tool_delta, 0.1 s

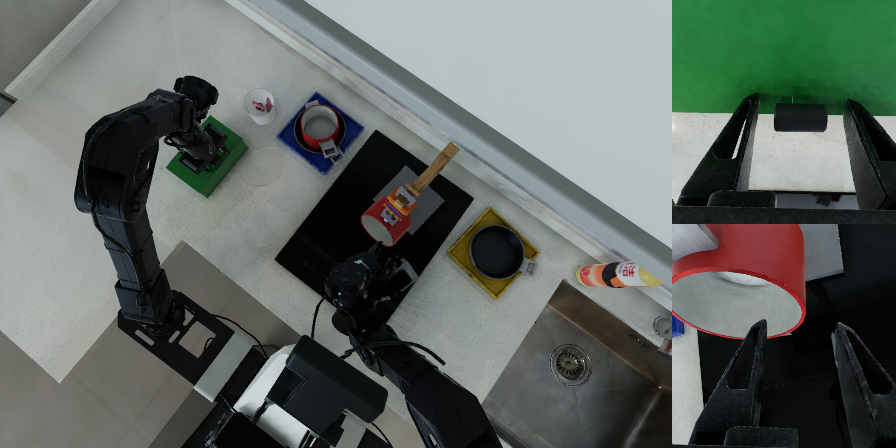R 101 763 63, 43 61 67, 60 36 -72, 39. L -283 819 289, 2 100 -1, 59 -1 81, 48. Camera 900, 0 99 17, 100 0 0

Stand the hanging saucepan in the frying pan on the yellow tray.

R500500500500500500501 L501500490500501500501
